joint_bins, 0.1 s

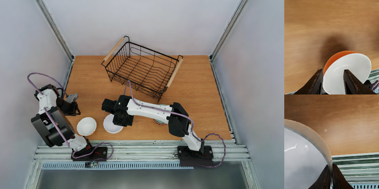R joints 71 123 112 -75 -3 80, 136 106 113, -3 8 -100, -16 -98 -8, 4. L joints 34 87 63 -75 15 35, 206 387 108, 1 -31 -95, -1 -95 31, 28. Camera -162 6 962, 50 -1 -86, -1 -100 0

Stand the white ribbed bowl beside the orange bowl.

129 132 129 131 128 130 0 128 128 128 128 128 128 77
